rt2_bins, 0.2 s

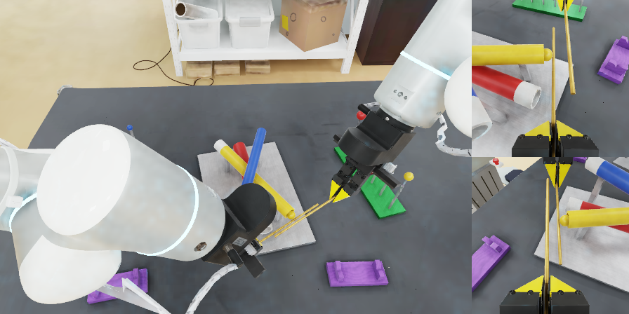R 528 -168 84, -26 42 -87, 84 54 1, 3. L 441 -7 64, 27 -41 -87, -84 -55 0, 4. Camera 183 23 592, 66 -1 -75, -2 -100 -1

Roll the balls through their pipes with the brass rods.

0 129 128 124 128 128 128 255 128 128 128 128 128 128 255
